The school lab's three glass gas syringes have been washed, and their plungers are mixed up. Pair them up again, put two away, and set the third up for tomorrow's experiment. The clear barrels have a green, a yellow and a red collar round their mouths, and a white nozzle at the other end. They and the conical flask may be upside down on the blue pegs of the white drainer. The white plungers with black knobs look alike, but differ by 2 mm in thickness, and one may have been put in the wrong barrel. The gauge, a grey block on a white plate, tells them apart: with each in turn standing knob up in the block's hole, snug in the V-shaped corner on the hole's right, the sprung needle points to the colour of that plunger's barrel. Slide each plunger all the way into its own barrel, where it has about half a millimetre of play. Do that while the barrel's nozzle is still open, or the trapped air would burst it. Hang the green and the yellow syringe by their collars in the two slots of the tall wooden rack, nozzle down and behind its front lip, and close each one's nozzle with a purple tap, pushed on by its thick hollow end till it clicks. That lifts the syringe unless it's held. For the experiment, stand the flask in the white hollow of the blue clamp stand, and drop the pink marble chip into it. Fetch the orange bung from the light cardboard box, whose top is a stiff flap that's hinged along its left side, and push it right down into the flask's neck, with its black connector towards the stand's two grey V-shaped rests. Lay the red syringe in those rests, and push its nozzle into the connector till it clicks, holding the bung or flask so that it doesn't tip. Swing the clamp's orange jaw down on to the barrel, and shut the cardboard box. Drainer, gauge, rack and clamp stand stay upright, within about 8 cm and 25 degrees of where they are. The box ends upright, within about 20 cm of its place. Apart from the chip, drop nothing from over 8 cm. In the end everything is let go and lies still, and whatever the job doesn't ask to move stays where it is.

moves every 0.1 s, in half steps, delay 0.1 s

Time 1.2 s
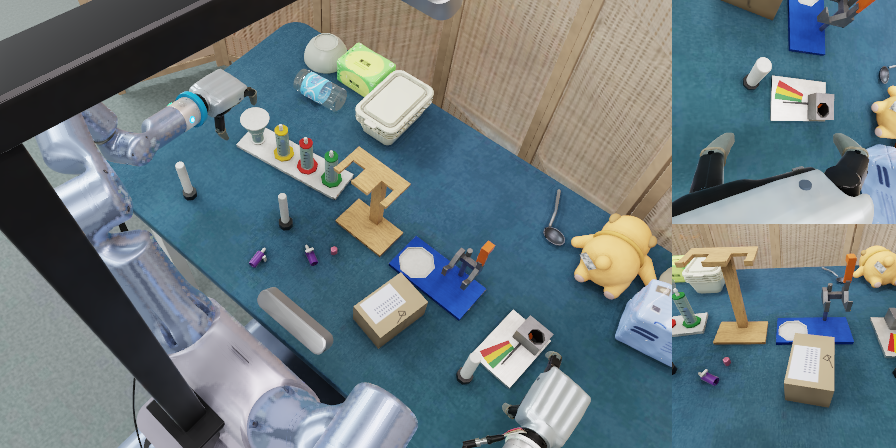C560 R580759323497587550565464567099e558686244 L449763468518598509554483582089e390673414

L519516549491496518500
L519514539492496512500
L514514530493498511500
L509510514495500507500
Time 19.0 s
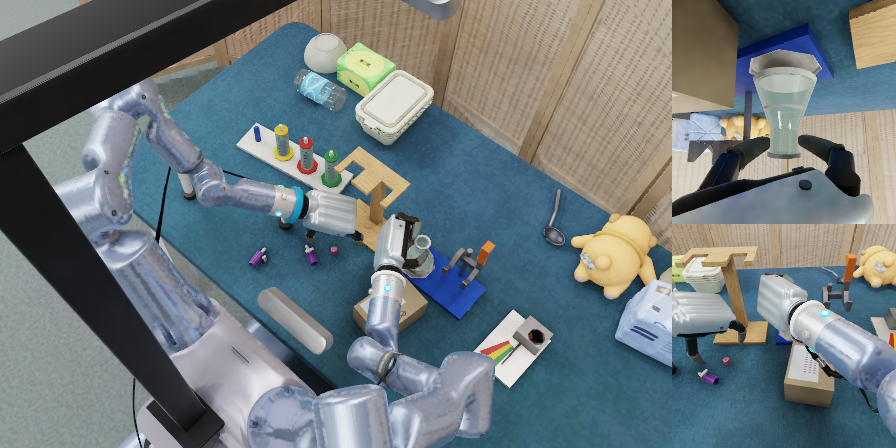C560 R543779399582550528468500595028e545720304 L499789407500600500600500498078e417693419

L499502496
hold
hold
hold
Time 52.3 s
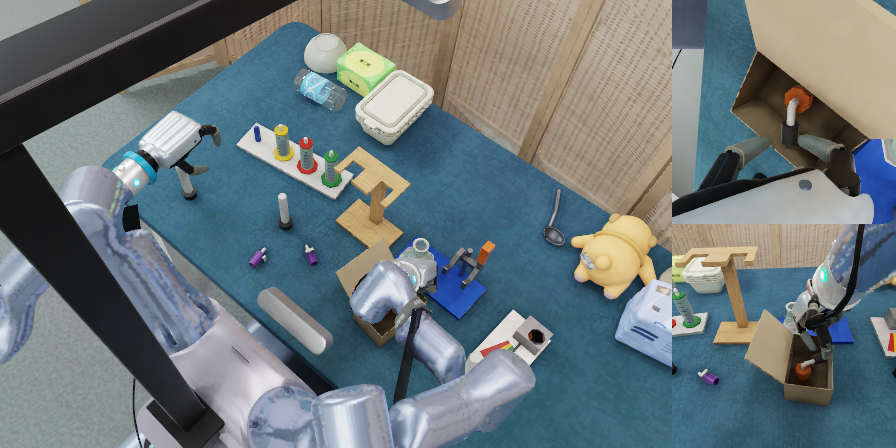C560 R531784369495591458529541586029e551713305 L438751433551584519544455578042e374712331

R499512498e505490506
R497512500e507488505
R502514499
R502512499
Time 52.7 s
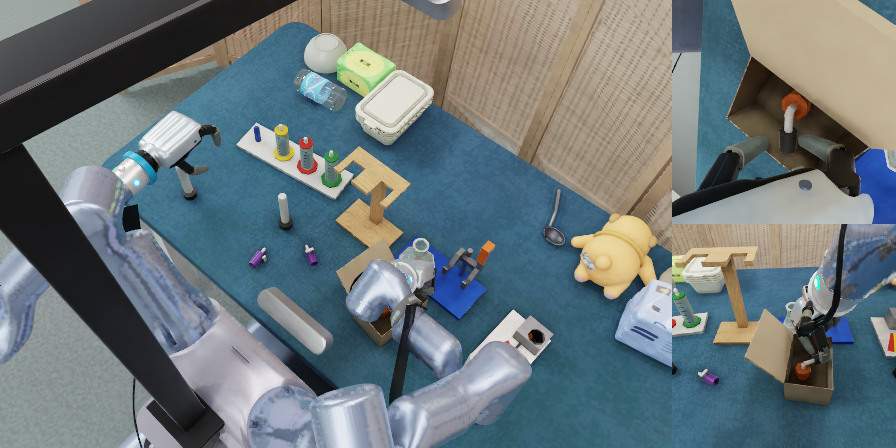C560 R531786369495591458530542586029e551713307 L438751433551584519544455578042e374712331

R498510494
R495510494
R495510494
R495508491
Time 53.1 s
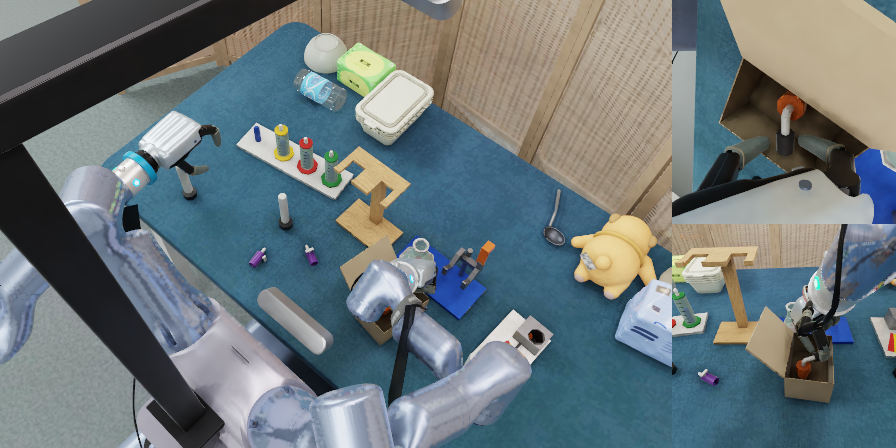C560 R531786370495591459530541586029e551712307 L438751433551584519544455578042e374712331

R494508492
R494508492
R495508491
R495508491
R495510494
R497510493
R495508491
R494508492
R494508492
R495502491
R495496491
R497486493
R502476499
R500476497503490500500
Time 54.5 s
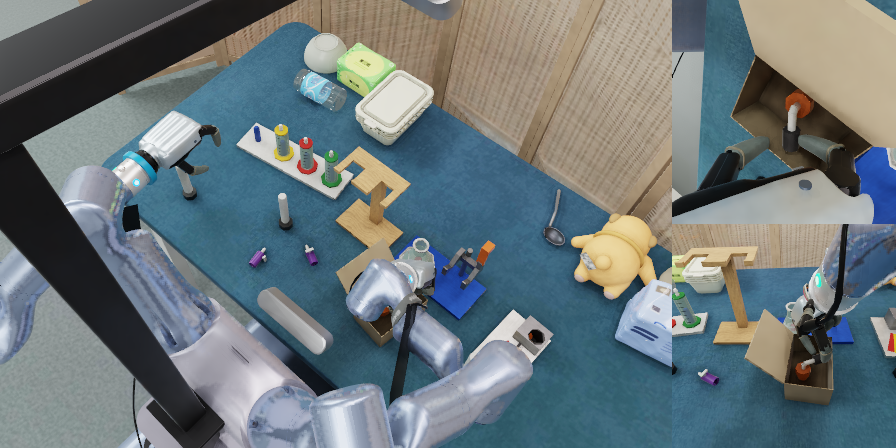C560 R530784368495590457530542586029e552712306 L438751433551584519544455578042e374712331

R499482493508480501500
R499492486511472501500
R499498486512468498500e534480447
R497502484513466500500e534476444
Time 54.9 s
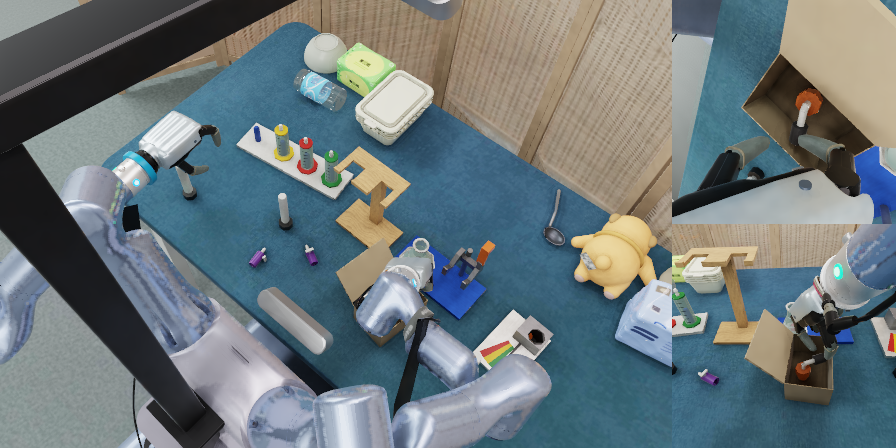C560 R530781367500593463516537592029e556709300 L438751433551584519544455578042e374712331

R497500484513464500500
R499500483513464500500
R497500484513466500500
R499500483513466500500
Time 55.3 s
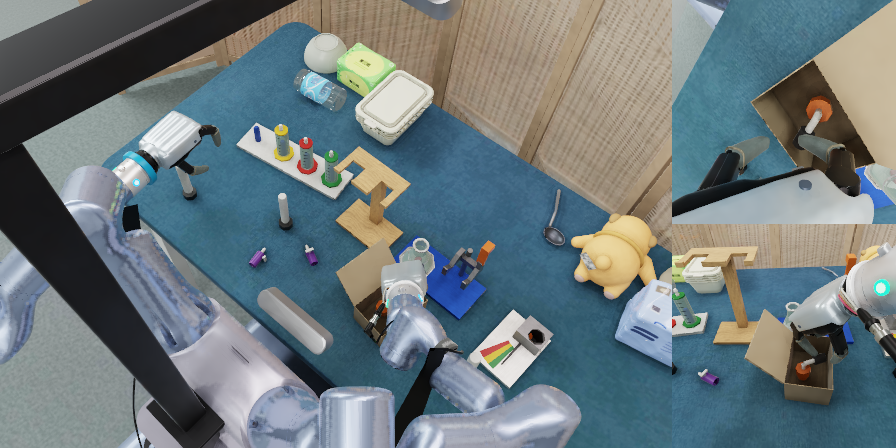C560 R529781364509596473491528596029e562704287 L438751433551584519544455578042e374712331

R497500484513464500500
R498500481513464500500
R498502481513466500500
R499502483513466500500
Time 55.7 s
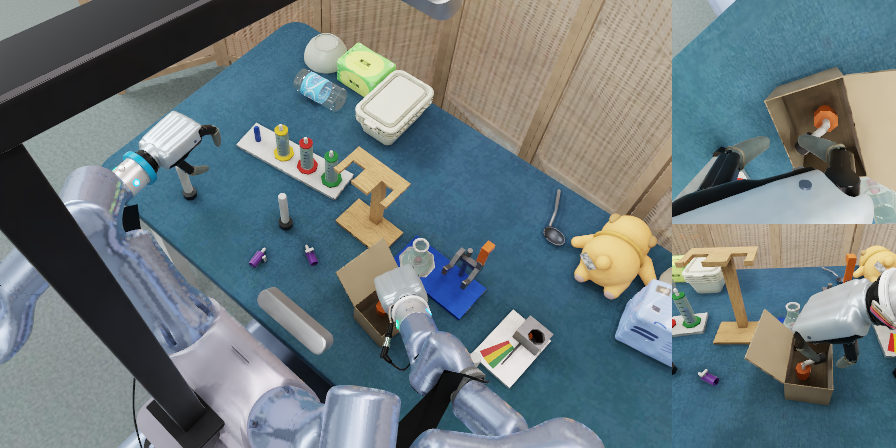C560 R528780361514598485467519592029e565699276 L438751433551584519544455578042e374712331

R497502484513466500500
R498502488507480499500
R497502487506480501500
R496500485510470500500
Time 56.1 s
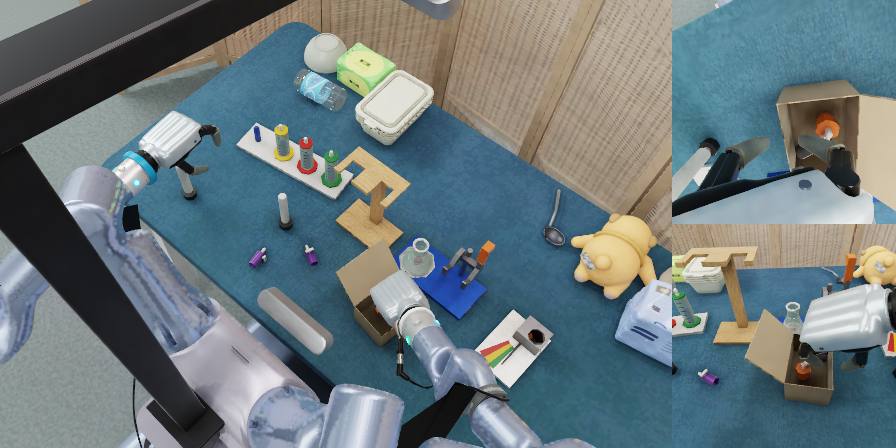C560 R527780359516599496449512585029e565697270 L438751433551584519544455578042e374712331

R500502487507478499500
R499502493503492500500
hold
hold
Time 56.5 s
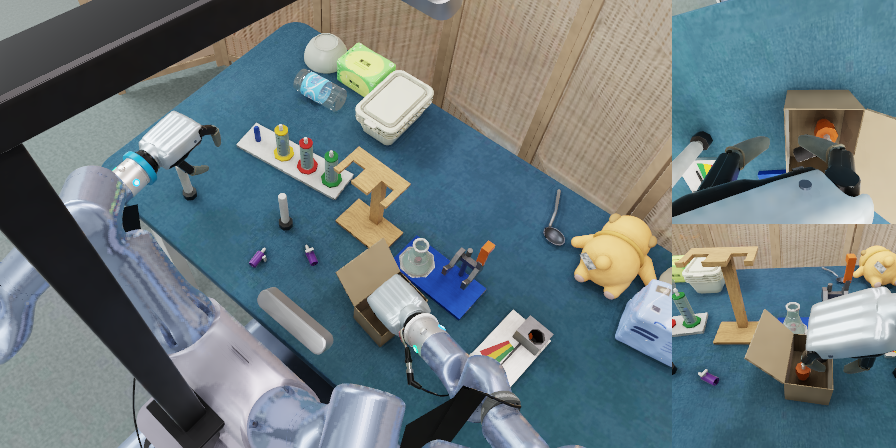C560 R527780357516599502440508579029e565696268 L438751433551584519544455578042e374712331

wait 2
R500514500
R500526500
R497526500
R496520498
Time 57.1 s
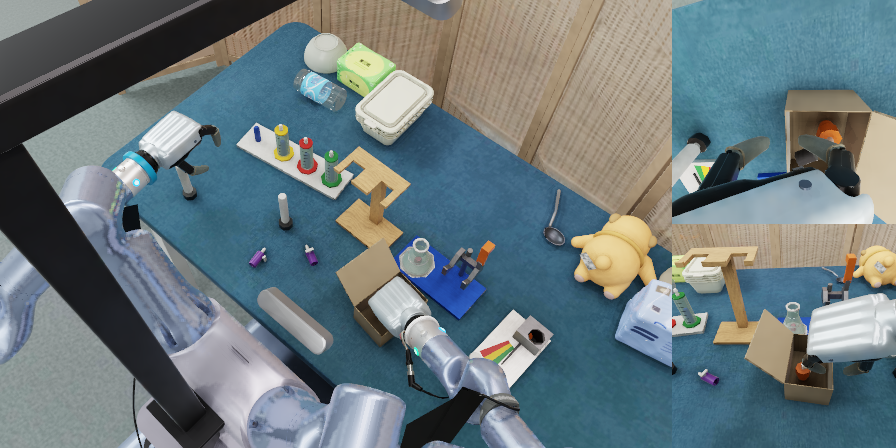C560 R528783357517599502440508579029e565698268 L438751433551584519544455578042e374712331

R496518498
R496518498
R496510498
R497510500
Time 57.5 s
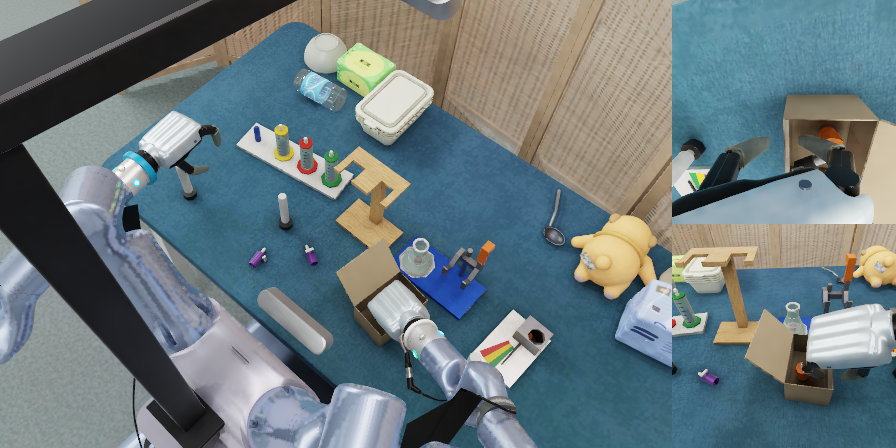C560 R527787357516599502440508579029e563701268 L438751433551584519544455578042e374712331

R497514500
R496514498
R496508498
R497504497
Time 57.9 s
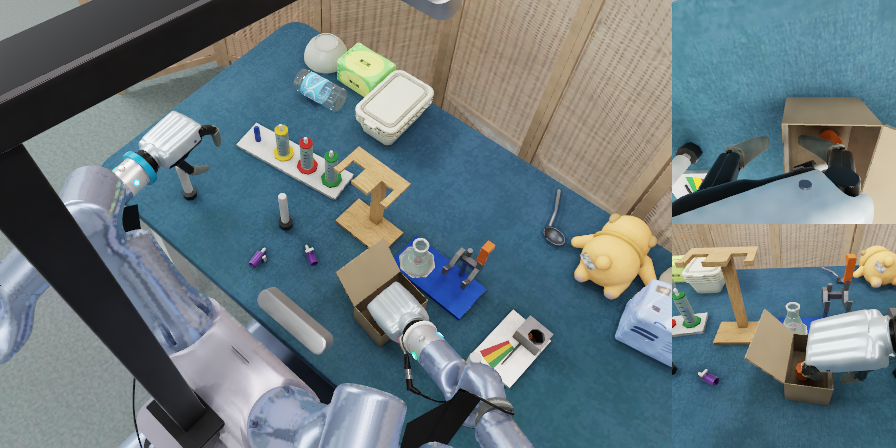C560 R527789357516599502440508579029e563702268 L438751433551584519544455578042e374712331

R499502498
hold
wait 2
R497500500500500500473
R497500500500500500473
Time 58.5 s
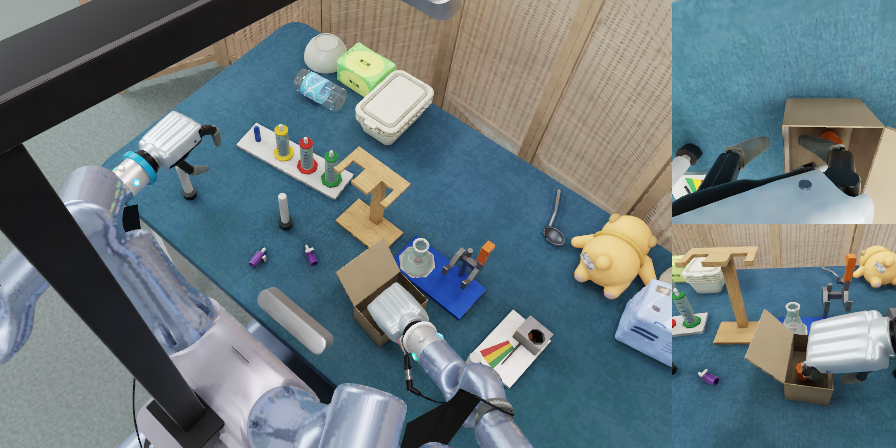C560 R527789357516599502440508579016e563703268 L438751433551584519544455578042e374712331

hold
hold
hold
hold
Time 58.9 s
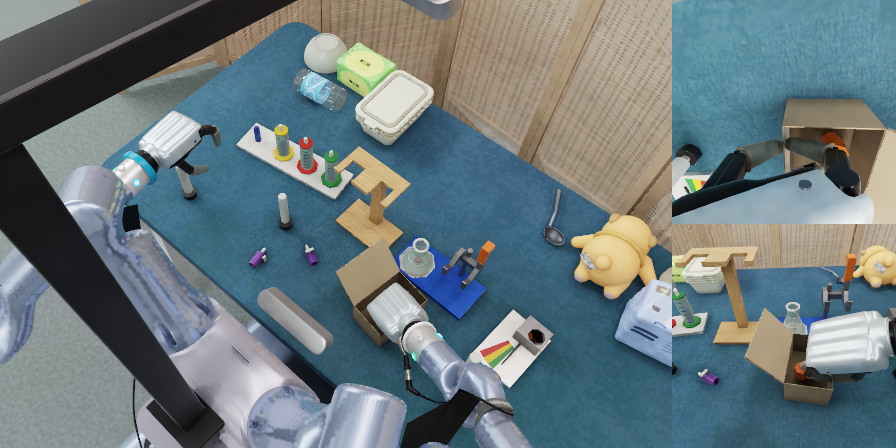C560 R527789357516599502440508579000e563702269 L438751433551584519544455578042e374712331

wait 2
R512500493500484500500
R521500485500468500500
R533500484499462498500
R529498485499460498500
R519498492499476498500
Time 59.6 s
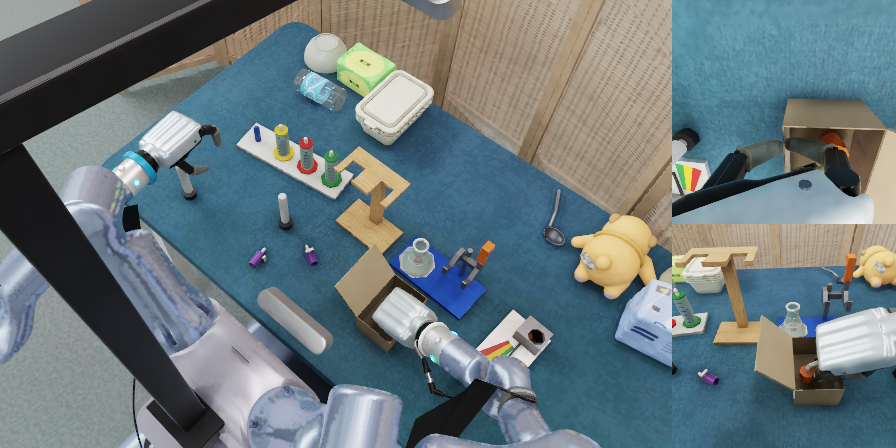C560 R531789354515599505424508564000e565698274 L438751433551584519544455578042e374712331

R516498495500480500500
R517498492500476500500
R516500495500478500500
R506500498498486501500
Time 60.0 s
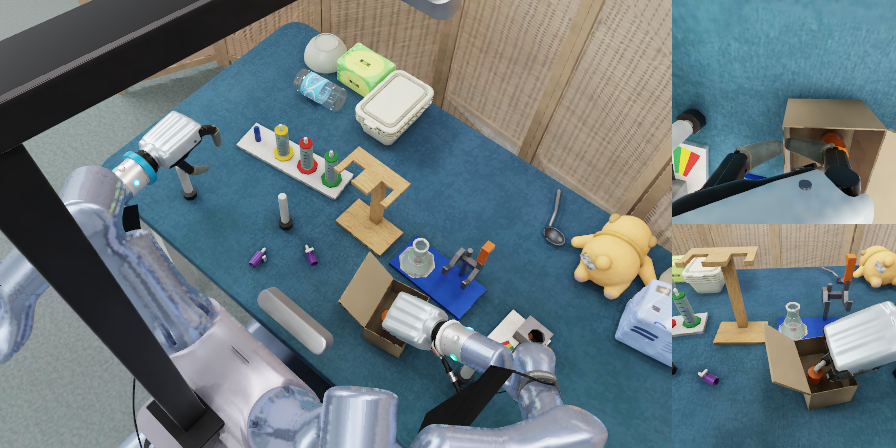C560 R535789353515599508414509551000e566697281 L438751433551584519544455578042e374712331

R506500498498486501500
R510498497501480502500
R513498497500480500500
R510498497498480501500
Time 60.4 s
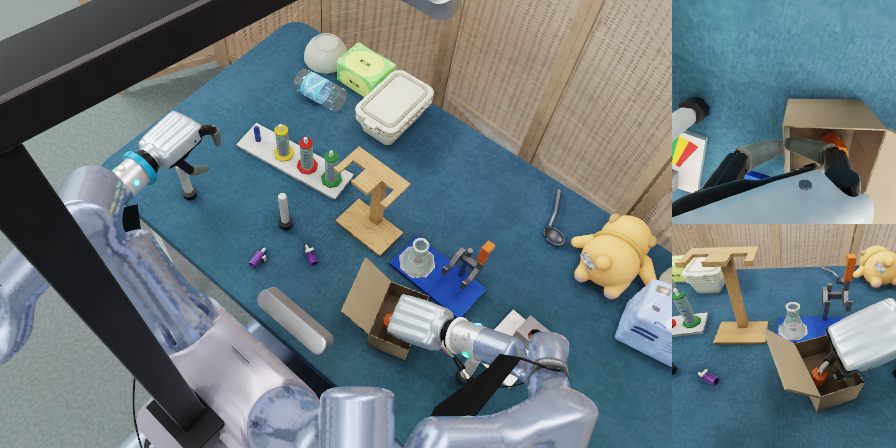C560 R537789352514599509409509540000e565697286 L438751433551584519544455578042e374712331

R504498499500488500500
hold
hold
hold
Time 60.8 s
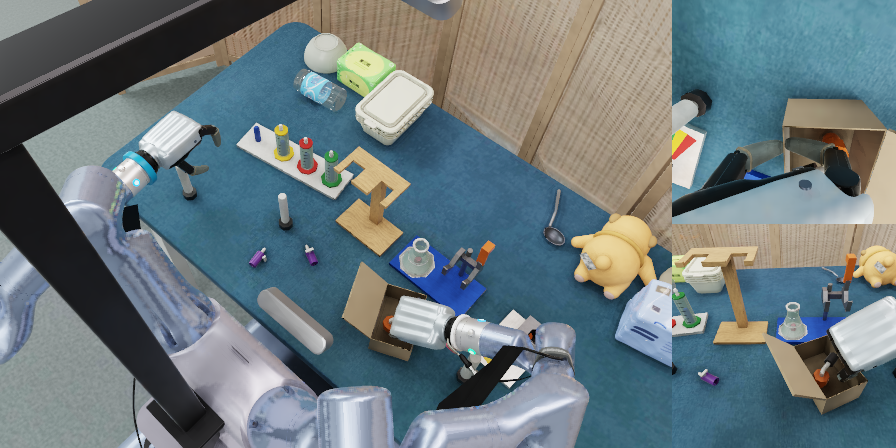C560 R538789352513599510406509533000e565698290 L438751433551584519544455578042e374712331

hold
R503500500500500500526
R503500500500500500526
R498500501500500500515
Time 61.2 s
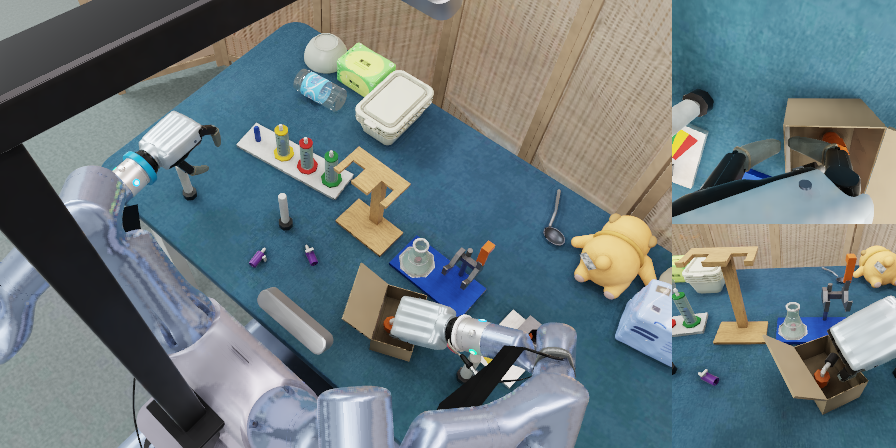C560 R539789352513599510406509534012e565698290 L438751433551584519544455578042e374712331

R497500500500500500505
hold
hold
hold
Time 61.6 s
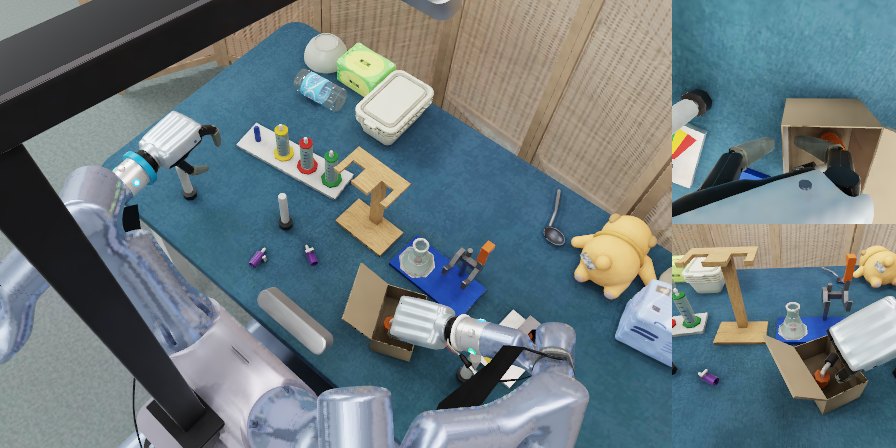C560 R538789352513599510406509533019e565698290 L438751433551584519544455578042e374712331

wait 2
R500478500
R500456500
R501466507501518502500
R501486514503534503500
R499496511503538503500
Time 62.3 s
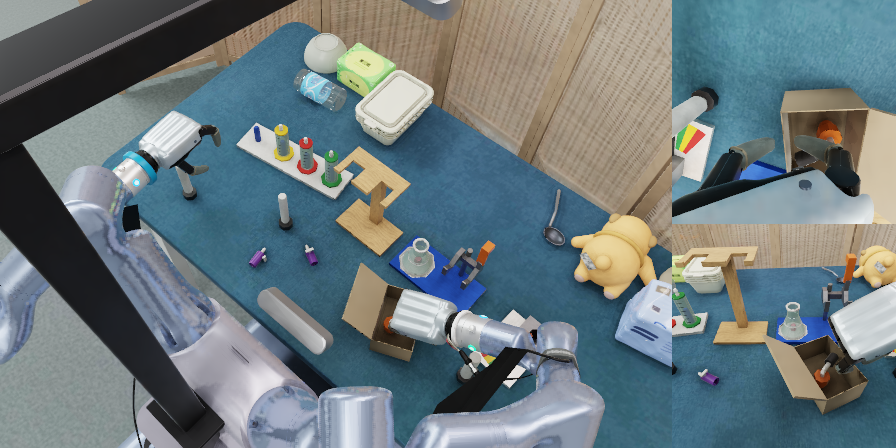C560 R538783353513599509409508541019e567693285 L438751433551584519544455578042e374712331

R499494514503538503500
R499494514503538503500
R499494514501538502500
R496496514500538503500
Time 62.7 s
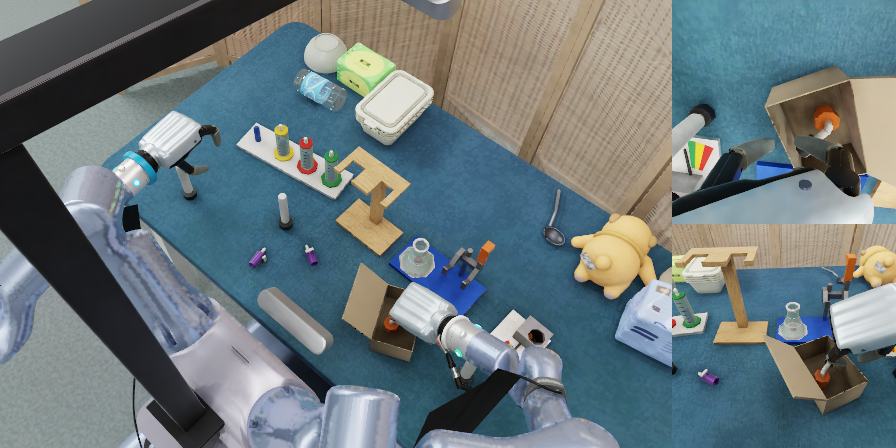C560 R537783355513599507424506564019e567694274 L438751433551584519544455578042e374712331

R496496514503538503500
R496496514503540503500
R493494513501540504500
R494494515503538503500
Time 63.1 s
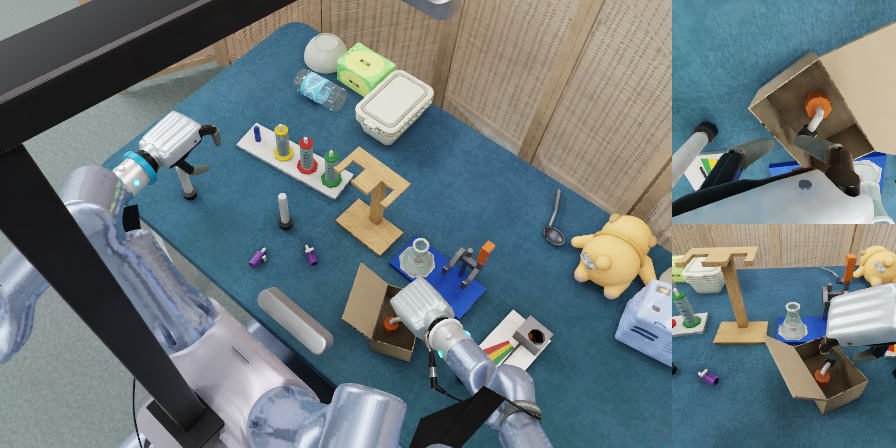C560 R537782358513599504445504583019e564698265 L438751433551584519544455578042e374712331

R494494515503538503500
R491494515502538506500
R493494516504538505500
R494496515503538503500
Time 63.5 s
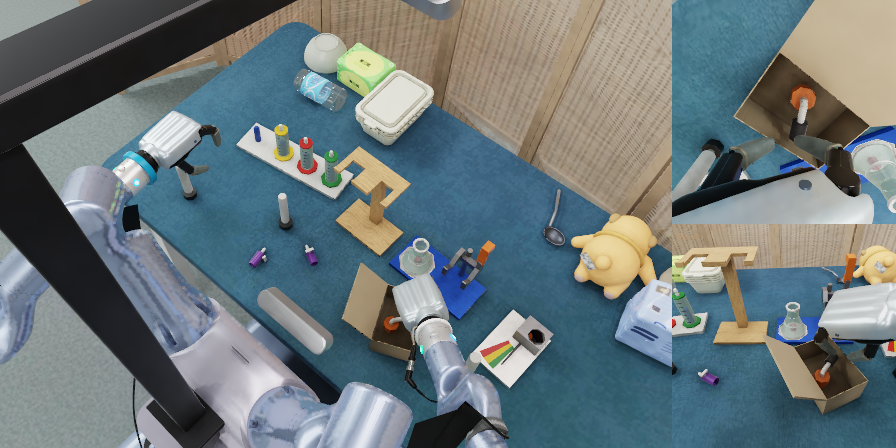C560 R536781360511599501469502595019e556708258 L438751433551584519544455578042e374712331

R493494516503538503500e447564494
R491492518504538505500e441562504
R493494516503536503500
R492496509503522503500
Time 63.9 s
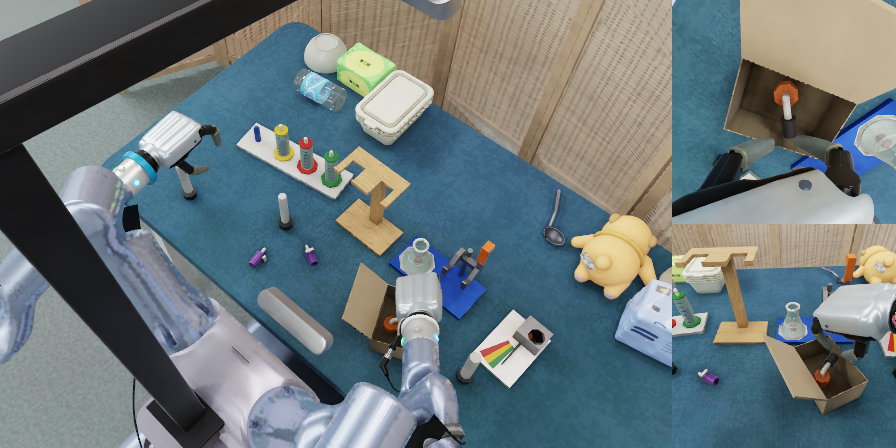C560 R535781363510600500496501600019e546720256 L438751433551584519544455578042e374712331

R494496505501506502500
hold
R498498504
hold
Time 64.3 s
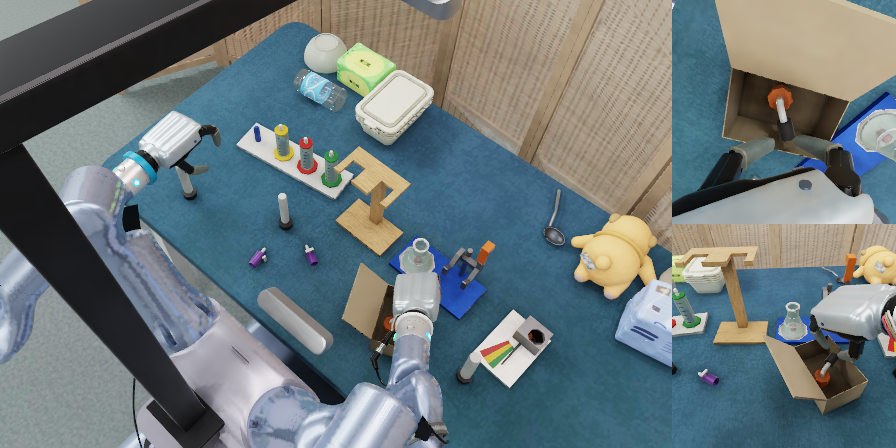C560 R534781363508600499503500600019e541725257 L438751433551584519544455578042e374712331

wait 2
R501510502502496496507
R503522503501492492507
R500518500499494496505
R497514500
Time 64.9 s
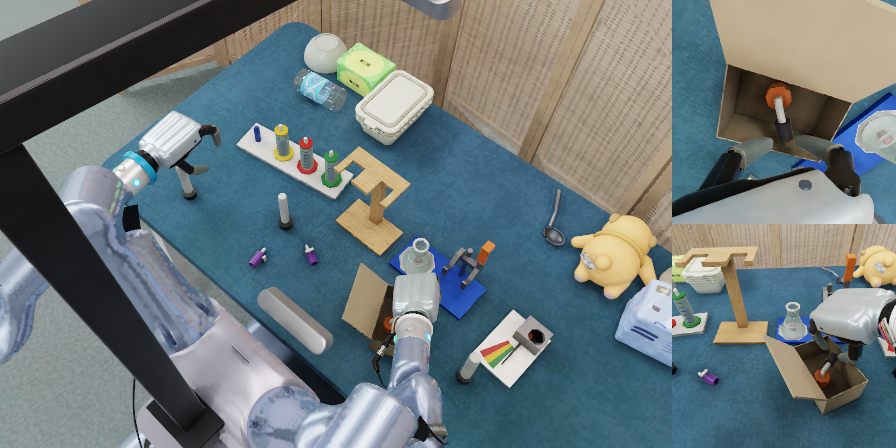C560 R535783364512599500500500600023e540725257 L438751433551584519544455578042e374712331

R498516501
R499516498
R496512501
R496514501
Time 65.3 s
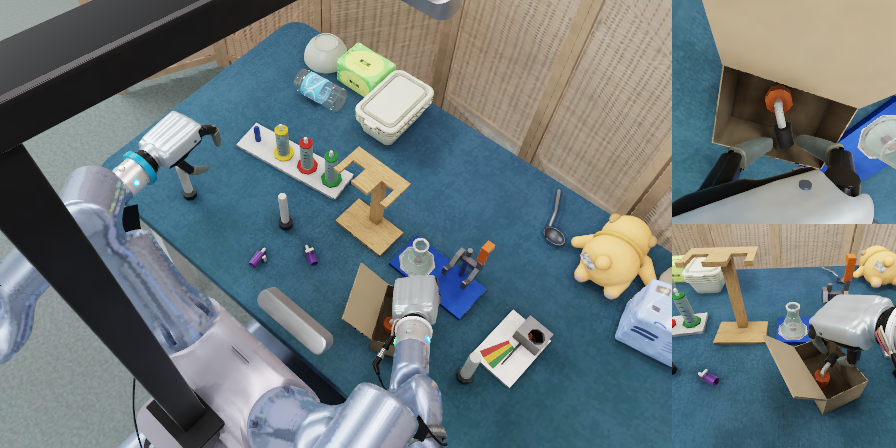C560 R535786364512599500499500600023e539726257 L438751433551584519544455578042e374712331

R497512500
R497512500
R497514500e503500503
R497508500e507498505
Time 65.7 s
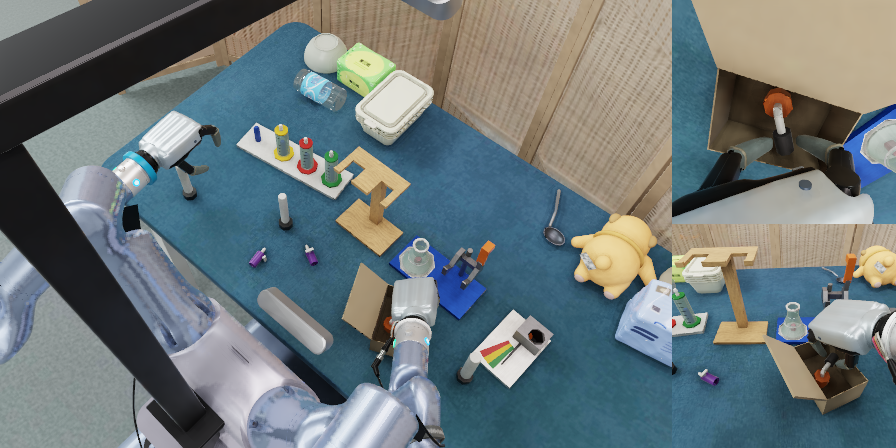C560 R535788364511599500499500600023e538727257 L438751433551584519544455578042e374712331

hold
hold
hold
hold
R500502500499500498473
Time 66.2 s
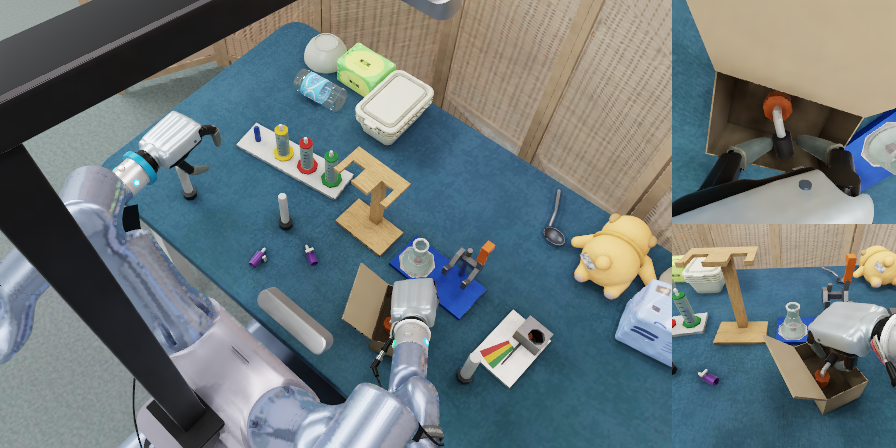C560 R535789364512599500499500600023e538727257 L438751433551584519544455578042e374712331

R500500500499500498473
R500500500500500500488
R500500500500500500488
R500500500500500500488
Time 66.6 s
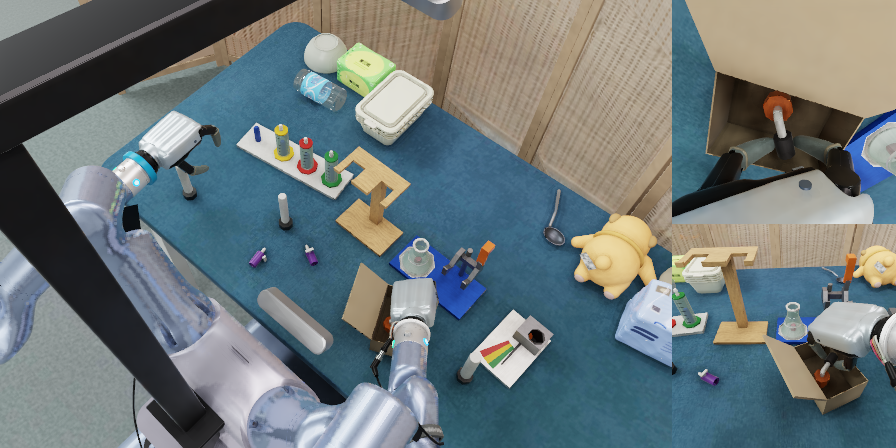C560 R535789364512599500499500600018e539726257 L438751433551584519544455578042e374712331

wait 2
R500474500
R500450500
R498438501
R504440499
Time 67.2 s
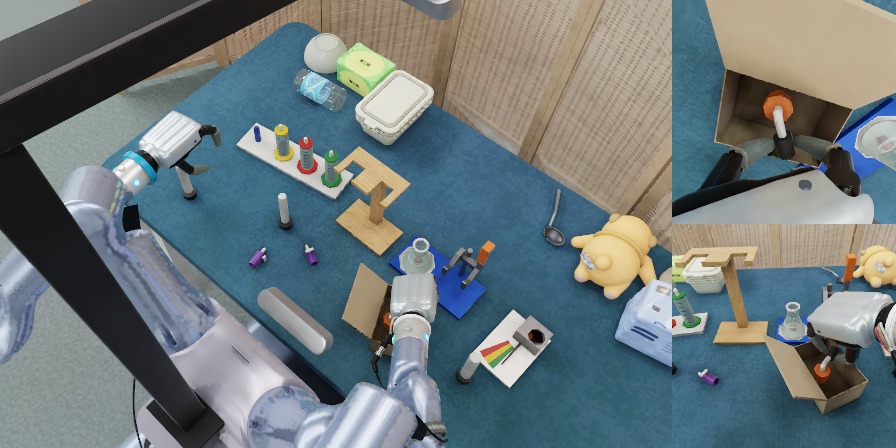C560 R534782364512599500499500600018e542724258 L438751433551584519544455578042e374712331

R511442507502506499490
R515442516502514499490
R525452534503518500490e519502552
R530462550504520502490e517504569
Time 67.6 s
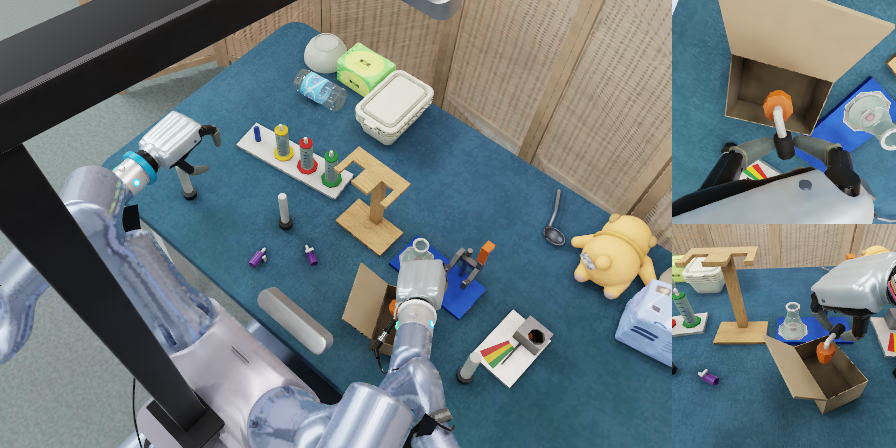C560 R537771366512599500506500600017e547722263 L438751433551584519544455578042e374712331

R533470550503520500490
R529472551503520500490
R527470555501522502490
R527470555503522503490e509490585
